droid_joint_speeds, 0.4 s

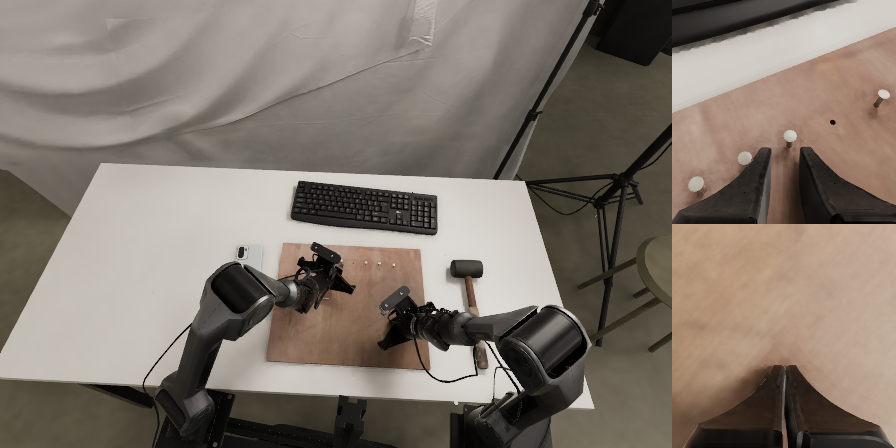R joints 43 97 -23 -11 -6 8, 227 -126 21, 35 29 -89, 65 -76 0, 0. L joints -35 122 -49 -16 -30 5, 380 26 19, 69 -36 -62, -48 -88 -1, 16. Camera -104 15 946, 56 2 -83, 5 -100 1

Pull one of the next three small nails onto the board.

[0.00, 0.00, 0.00, 0.01, 0.00, 0.00, 1.00, 0.00, 0.03, -0.01, 0.03, -0.03, -0.04, 0.84]
